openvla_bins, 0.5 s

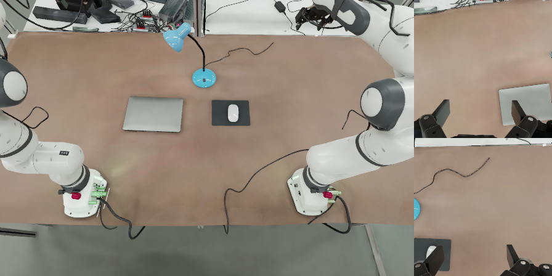R 429 -466 1018, -6 24 97, 100 -3 7, 88. L -516 -520 951, 6 26 96, 99 14 -10, 88. Camera 1136, 2 -43 -90

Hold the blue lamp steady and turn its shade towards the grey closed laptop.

84 138 157 145 118 113 255 168 129 136 141 142 150 253
